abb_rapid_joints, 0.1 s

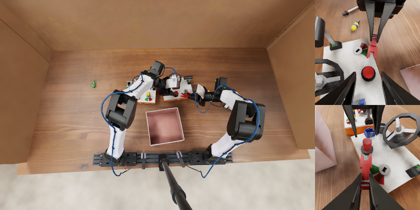R joints -10 108 57 -28 -55 -78, 351 -176 74, 25 78 -57, 95 -31 0, 13. L joints -27 128 94 -35 46 62, 380 -78 94, -10 -76 -64, -99 12 1, 44. Camera 31 33 899, 31 -1 -95, -2 -100 0
T_ROB_R: MoveAbsJ [-10.5,108.4,56.7,-28.2,-54.7,-77.8], vmax, fine, tool0;
T_ROB_R: g_MoveTo 13.4;
T_ROB_L: MoveAbsJ [-27.1,127.9,93.9,-34.9,46.1,61.6], vmax, fine, tool0;
T_ROB_L: g_MoveTo 44.3;

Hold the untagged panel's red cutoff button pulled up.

T_ROB_R: g_MoveTo 0.0;
T_ROB_L: MoveAbsJ [-27.2,128.0,94.0,-34.8,46.0,61.4], vmax, fine, tool0;
T_ROB_L: g_MoveTo 45.1;
